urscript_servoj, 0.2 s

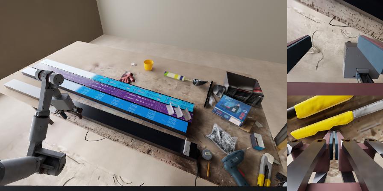R joints 116 4 -151 -104 84 55 -17, 221 -661 16, 0 -1 -100, 52 -86 0, 3. L joints -115 -85 103 -114 -12 134 -19, 533 410 192, 4 1 -100, 1 -100 -1, 78. Torso joints 644. Base. Camera 114 1 803, 71 0 -71, 0 -100 0
servoj([2.0160, 0.0676, -2.6282, -1.8221, 1.4630, 0.9683, -0.3034]) # right
rq_move(247) # right
servoj([-1.9997, -1.4873, 1.7964, -1.9871, -0.2060, 2.3452, -0.3381]) # left
rq_move(0) # left
set_torso([0.644])
set_base([0.000, 0.000, 0.0000])

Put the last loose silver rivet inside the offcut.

servoj([2.0165, 0.0764, -2.6246, -1.8279, 1.4651, 0.9729, -0.3038]) # right
rq_move(255) # right
set_base([0.000, 0.000, 0.0003])
